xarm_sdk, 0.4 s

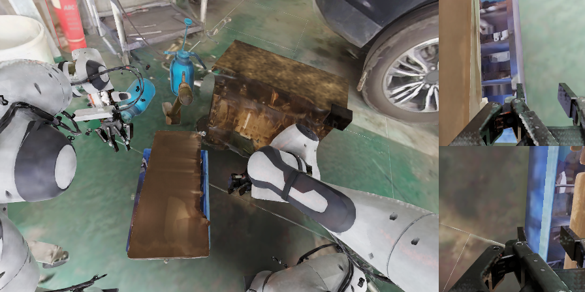R 307 -182 223, -4 36 -93, -3 93 36, 44. L 497 235 217, -51 -22 -83, 8 95 -30, 44. Camera 3 0 920, 58 -16 -80, -9 -99 14
right.set_servo_cartesian([307.0, -182.2, 223.5, 158.9, -1.8, -177.6])
right.set_gripper_position(424)
left.set_servo_cartesian([496.7, 234.8, 217.5, -160.3, -27.8, 165.6])
left.set_gripper_position(423)

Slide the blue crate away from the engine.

right.set_servo_cartesian([305.1, -146.6, 180.7, 154.3, -7.3, -175.8])
right.set_gripper_position(423)
left.set_servo_cartesian([513.8, 210.7, 180.2, -153.2, -37.5, 159.4])
left.set_gripper_position(424)
